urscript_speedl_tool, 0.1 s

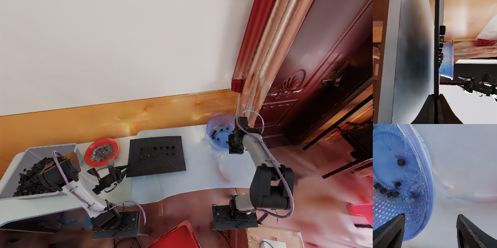R 263 742 418, 1 96 28, -5 28 -96, 50. L -337 835 336, 74 10 67, 9 -99 4, 2. Camera 944, 0 79 62, 100 0 0

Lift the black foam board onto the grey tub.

speedl(in_tool([0.000, 0.000, 0.000, 0.00, 0.00, 0.00]), a=5) # right
rq_move(113) # right
speedl(in_tool([0.001, 0.015, -0.007, -0.02, -0.03, -0.02]), a=5) # left
rq_move(255) # left
